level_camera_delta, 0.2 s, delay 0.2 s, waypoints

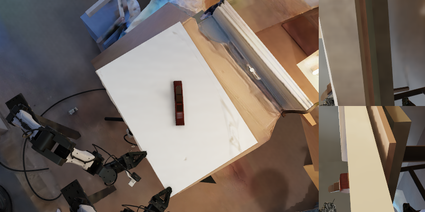R 35 1394 -110, 62 18 77, -12 98 -13, 45. L -71 1405 40, 89 19 42, -20 98 -2, 45. Camera 1406, 0 98 18, 100 0 0

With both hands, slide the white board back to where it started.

R491496489502500501505 L495487488495502494505
